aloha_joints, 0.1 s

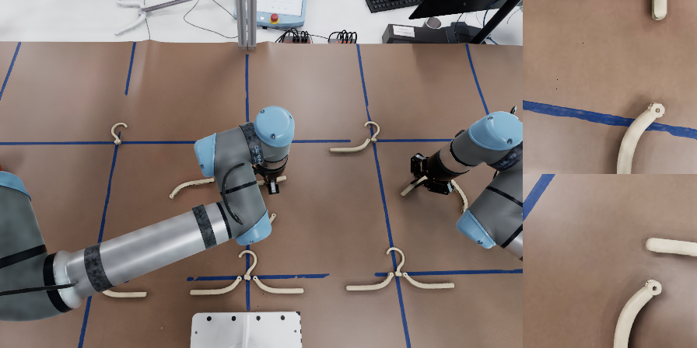R joints 48 -88 96 -66 121 107, 446 -501 24, 0 0 -100, -83 -56 0, 11. L joints -28 -153 -61 -99 -109 191, 464 -69 23, 0 0 -100, 99 14 0, 11. Camera 190 -22 798, 36 -3 -93, -3 -100 2
[-0.485, -2.667, -1.069, -1.732, -1.904, 3.331, 0.13, 0.844, -1.534, 1.681, -1.144, 2.107, 1.871, 0.13]

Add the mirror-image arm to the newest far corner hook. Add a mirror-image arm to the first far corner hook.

[-0.536, -2.591, -1.260, -1.595, -1.936, 3.383, 0.00, 0.916, -1.523, 1.773, -1.285, 2.144, 1.736, 0.00]
